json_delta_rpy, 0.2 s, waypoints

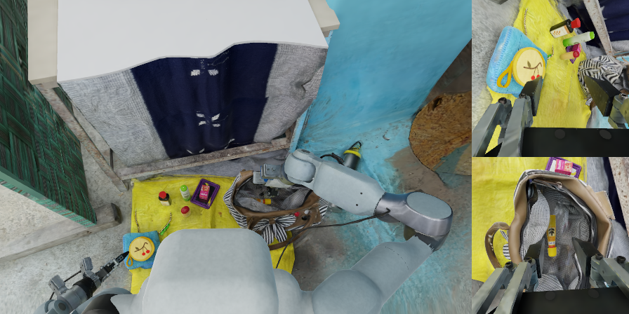R 441 -131 235, 10 32 -94, 100 -2 10, 39. L 217 361 172, 68 -50 -54, 23 -55 80, 56. Camera -2 -21 1483, 42 -1 -91, -1 -100 1

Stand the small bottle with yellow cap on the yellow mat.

{"right": {"position": {"x": -8.6, "y": -3.3, "z": -52.4}, "rotation": {"roll": -0.1, "pitch": -1.1, "yaw": 0.5}, "grip": 0.37}, "left": {"position": {"x": 52.3, "y": -38.9, "z": 9.0}, "rotation": {"roll": 11.1, "pitch": 4.6, "yaw": -11.1}, "grip": 0.56}}
